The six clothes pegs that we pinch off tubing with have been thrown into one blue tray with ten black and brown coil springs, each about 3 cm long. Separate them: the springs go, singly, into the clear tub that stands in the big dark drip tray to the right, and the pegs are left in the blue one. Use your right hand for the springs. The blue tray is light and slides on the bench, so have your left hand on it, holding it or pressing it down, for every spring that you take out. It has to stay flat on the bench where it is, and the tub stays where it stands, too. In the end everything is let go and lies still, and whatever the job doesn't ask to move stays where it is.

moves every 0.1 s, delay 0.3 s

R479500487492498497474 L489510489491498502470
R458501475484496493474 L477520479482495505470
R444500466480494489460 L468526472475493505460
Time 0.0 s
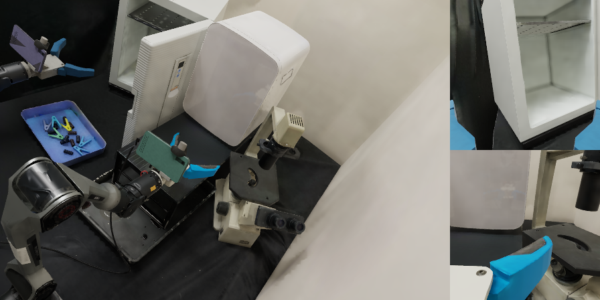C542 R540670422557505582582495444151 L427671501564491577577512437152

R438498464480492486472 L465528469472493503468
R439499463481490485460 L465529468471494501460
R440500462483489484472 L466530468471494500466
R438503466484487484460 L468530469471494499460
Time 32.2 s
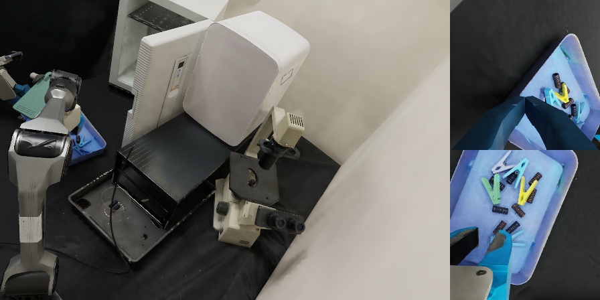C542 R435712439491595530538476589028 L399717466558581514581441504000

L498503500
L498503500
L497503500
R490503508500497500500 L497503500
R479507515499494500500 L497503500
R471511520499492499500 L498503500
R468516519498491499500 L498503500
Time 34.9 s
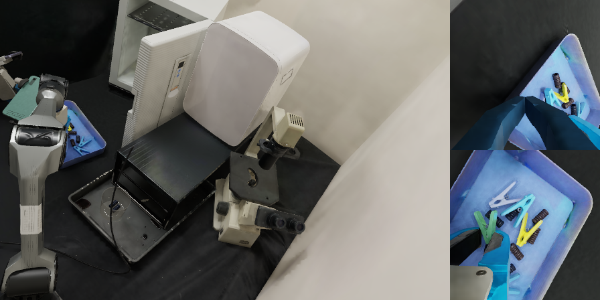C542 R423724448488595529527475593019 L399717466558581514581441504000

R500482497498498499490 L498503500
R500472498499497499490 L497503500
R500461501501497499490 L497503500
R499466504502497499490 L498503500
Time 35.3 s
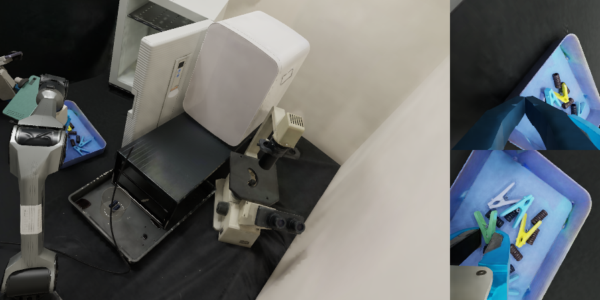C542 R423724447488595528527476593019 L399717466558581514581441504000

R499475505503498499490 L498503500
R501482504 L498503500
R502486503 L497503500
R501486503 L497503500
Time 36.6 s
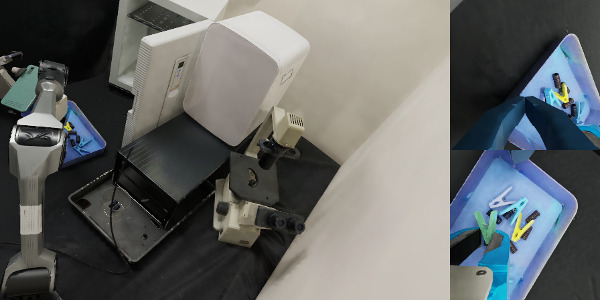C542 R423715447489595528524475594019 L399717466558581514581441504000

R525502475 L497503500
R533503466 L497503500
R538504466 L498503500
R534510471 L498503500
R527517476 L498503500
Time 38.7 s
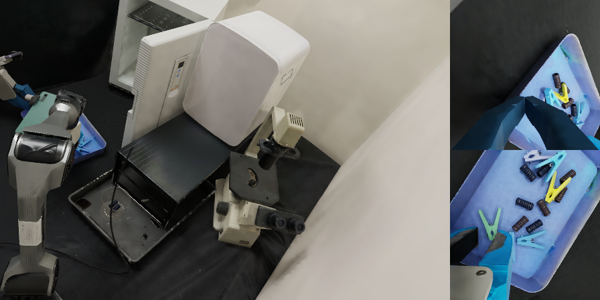C542 R437720431488595527522476595028 L399717466558581514581441504000

R496490518507466487500 L498503500
R496495518507465487500 L497503500
R495496518506465487500 L497503500
R494495519507464487500 L498503500
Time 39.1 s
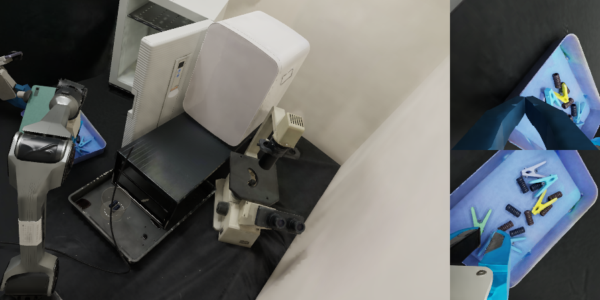C542 R437714437489594531489468594022 L399717466558581514581441504000

R494494520507465487500 L498503500
R495493521507465488500 L498503500
R495494521507465488500 L497503500
R495494520507465488500 L497503500
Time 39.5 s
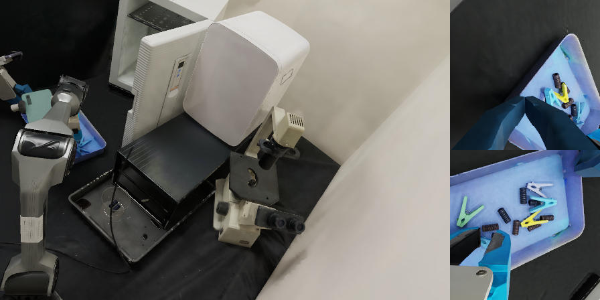C542 R436713443489593534448466578022 L399717466558581514581441504000

R496495513505476492500 L498503500
R497496506502488496500 L498503500
R498496502501496499500 L498503500
R499496501 L497503500
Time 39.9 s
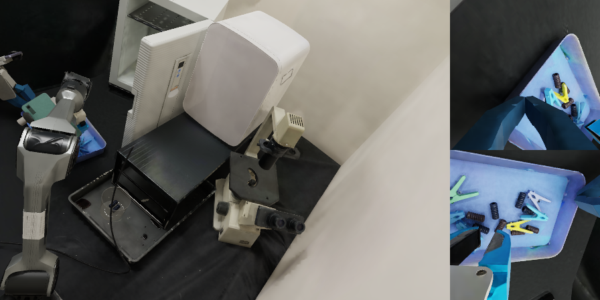C542 R435713450488592536419469551022 L399717466558581514581441504000

R499496501 L497503500
R499496501 L497503500
R499497501 L498503500
R499497501 L498503500
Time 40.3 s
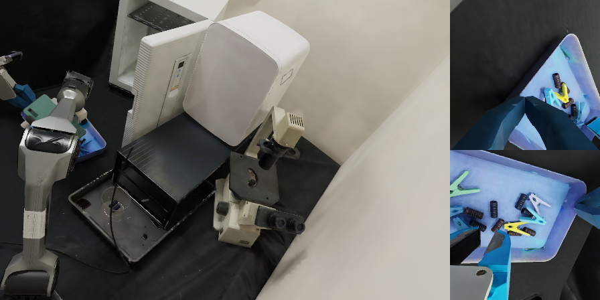C542 R435713450487592536418470548022 L399717466558581514581441504000

R500497501 L498503500
R500498500 L497503500
L497503500
L498503500
L498503500
R496501498500497490500 L498503500
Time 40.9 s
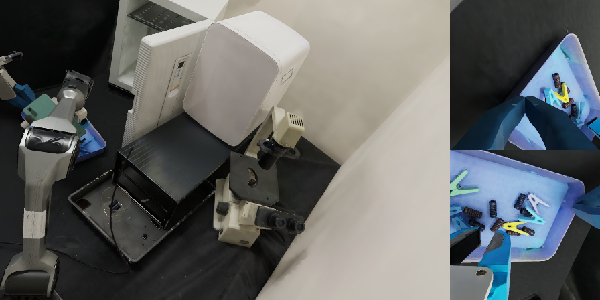C542 R435712450487592536418470548022 L399717466558581514581441504000

R492503497499494480500 L497503500
R489505496499492472500 L497503500
R488508494498491470500 L497503500
R491515493498495479500 L498503500
R493519493499498488500 L498503500
R498519496499500495500 L498503500
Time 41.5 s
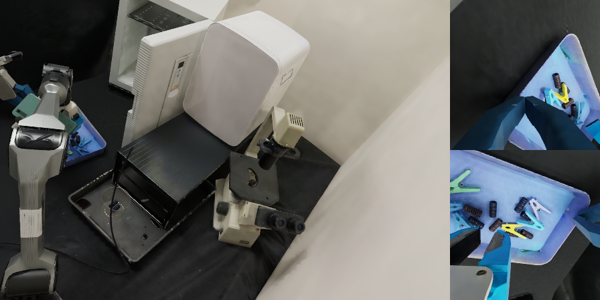C542 R431712450506593536409490540022 L399717466558581514581441504000

R501518498 L498503500
R501518500 L497503500
R501518500 L497503500
R501519500 L497503500
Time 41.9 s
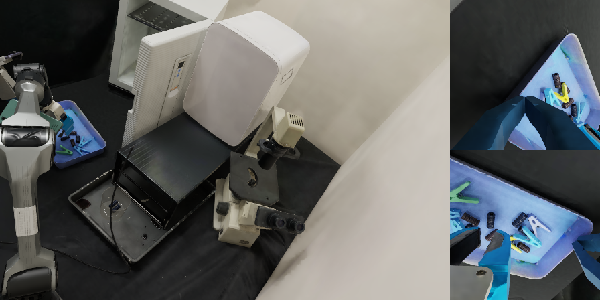C542 R429716448513593535407499537022 L399717466558581514581441504000

R501520500 L498503500
R500522499 L498503500
R500523497 L498503500
R500518497 L498503500
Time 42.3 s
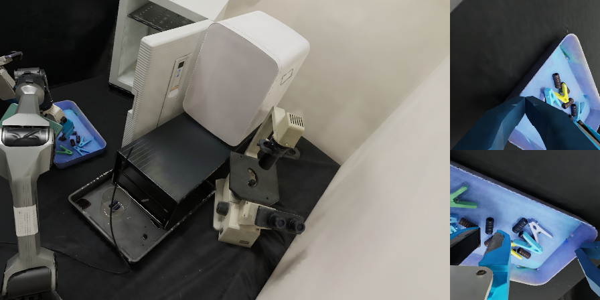C542 R429719448513593535407499537022 L399717466558581514581441504000

R500512498 L497503500
R500508500 L497503500
R501506500 L498503500
R500505499500500499479 L498503500
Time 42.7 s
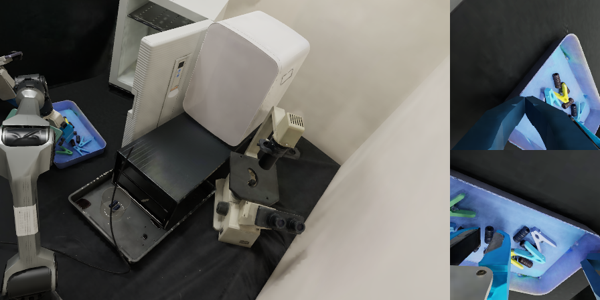C542 R429723447514593535407500538022 L399717466558581514581441504000

R500504499500500499479 L498503500
R500503499500500500490 L497503500
R500503498499500500491 L497503500
R500503498499500500491 L498503500
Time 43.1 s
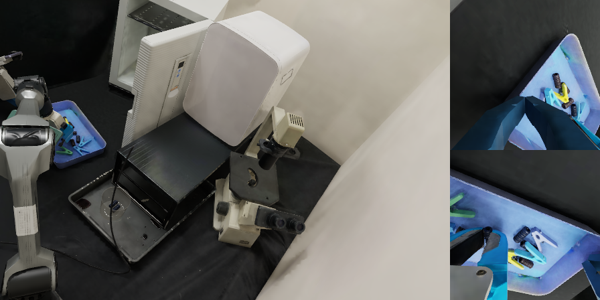C542 R429724448515592536408500538010 L399717466558581514581441504000

R501489499499499499491 L498503500
R501476500499498499491 L497503500
R504465503499497503491 L497503500
R506457507500497507491 L498503500
R510455512501497517491 L498503500
R516453515502499525491 L498503500
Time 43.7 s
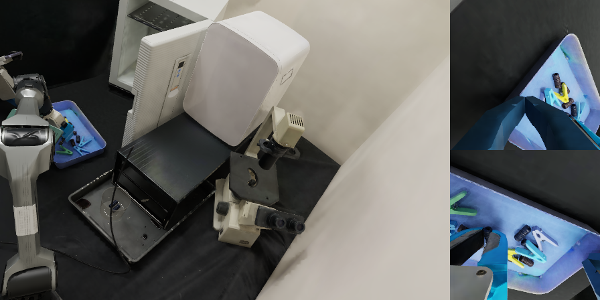C542 R429721447515593534407502536010 L399717466558581514581441504000

R512464512503499519491 L497503500
R504474508503499511491 L497503500
R497482504503498504491 L498503500
R493485502502498502491 L498503500
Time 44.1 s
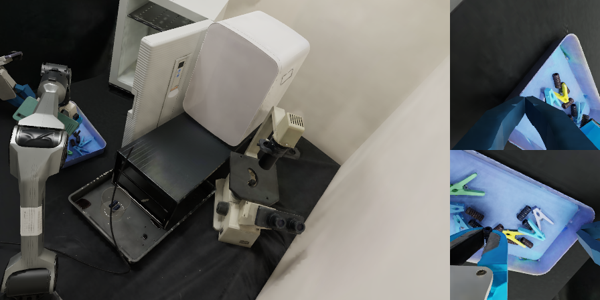C542 R435712451495594533409483537010 L399717466558581514581441504000

R495485502502499502491 L498503500
R496485503 L497503500
R497488503 L497503500
R498490502 L497503500
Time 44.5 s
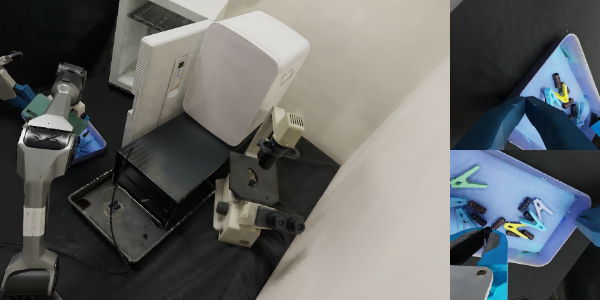C542 R435710451493594534409481536010 L399717466558581514581441504000

R499494501 L498503500
R500498500 L498503500
L498503500
L498503500
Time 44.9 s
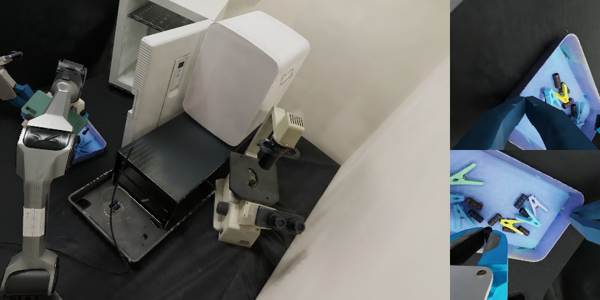C542 R434707452492593535409479535010 L399717466558581514581441504000

L497503500
R506499490500511504491 L497503500
R512497480500523507491 L497503500
R517497474500532511491 L498503500
R519497474501536512491 L498503500
R520498474501536511491 L498503500
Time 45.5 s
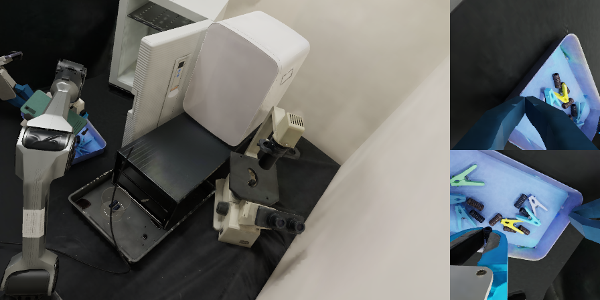C542 R435706448492593536413477543010 L399717466558581514581441504000

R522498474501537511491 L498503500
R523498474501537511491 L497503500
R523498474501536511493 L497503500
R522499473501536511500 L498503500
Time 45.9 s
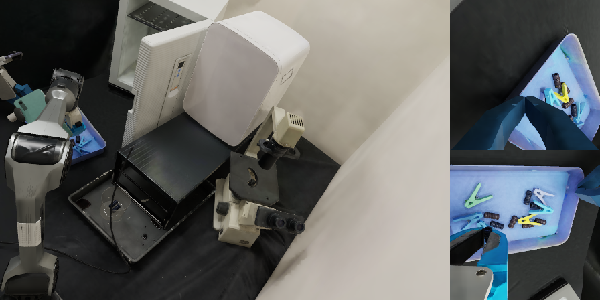C542 R440704438495592538440467573008 L399717466558581514581441504000

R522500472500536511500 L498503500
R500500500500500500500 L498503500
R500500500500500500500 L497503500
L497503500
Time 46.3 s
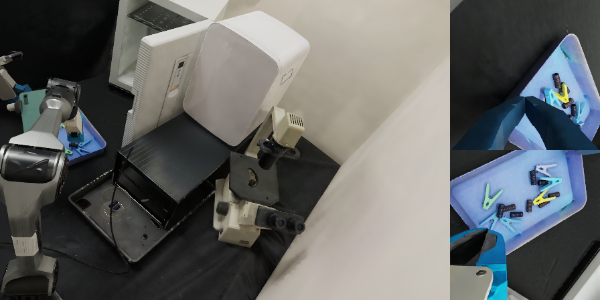C542 R446702429500592540479461590000 L399717466558581514581441504000

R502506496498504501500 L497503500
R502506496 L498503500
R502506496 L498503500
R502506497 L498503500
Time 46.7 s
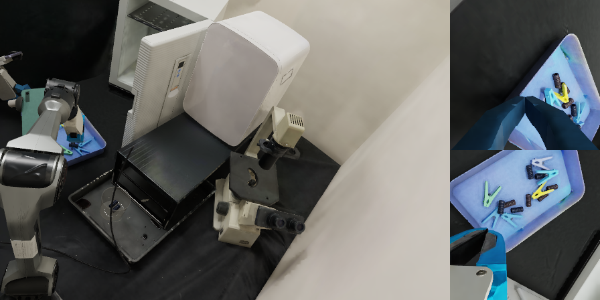C542 R446700430499591541478460589000 L399717466558581514581441504000

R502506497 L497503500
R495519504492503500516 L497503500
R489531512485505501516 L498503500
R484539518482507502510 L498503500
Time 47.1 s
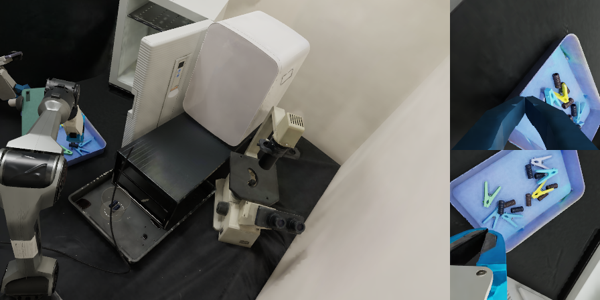C542 R446700430499591541479460589000 L399717466558581514581441504000

R481541520482508502500 L498503500
R484534515488506502500 L497503500
R486527510494503501500 L497503500
R491519505497501501500 L498503500
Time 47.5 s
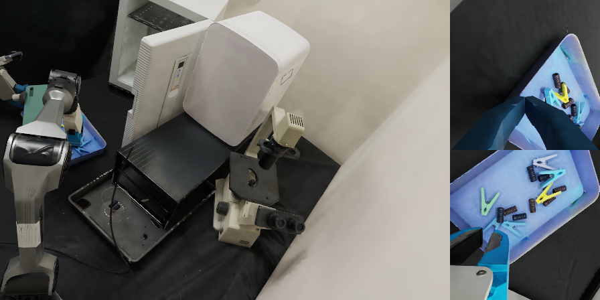C542 R442711435501597525486475596016 L399717466558581514581441504000

R494514503497500501500 L498503500
R497512503 L498503500
R497512502498500500500 L497503500
R498514501 L497503500
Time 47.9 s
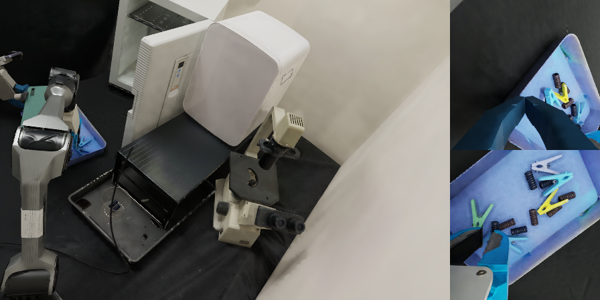C542 R439718437500598519488481598016 L399717466558581514581441504000

R498516501 L497503500
R499517501 L498503500
R499520500 L498503500
R500518497 L498503500
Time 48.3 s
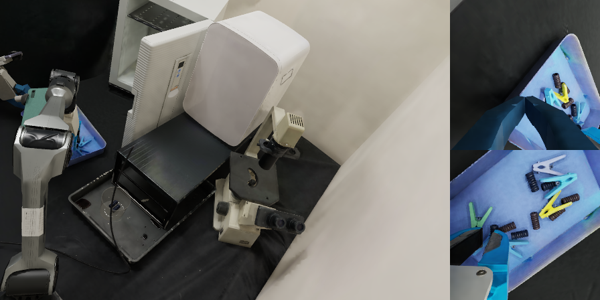C542 R439721437500598517488483598016 L399717466558581514581441504000

R501515494497500500500 L498503500
R501511493496500500500 L497503500
R500509495497500500500 L497503500
R499509494497500500484 L497503500
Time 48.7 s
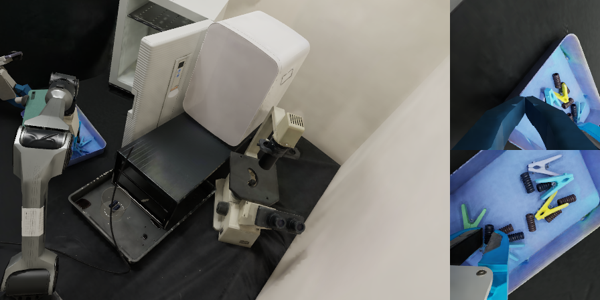C542 R438722439500598520488480597016 L399717466558581514581441504000

R499509495497500500484 L498503500
R499508495497500500490 L498503500
R499508495497500500490 L498503500
R499508495497500500490 L498503500
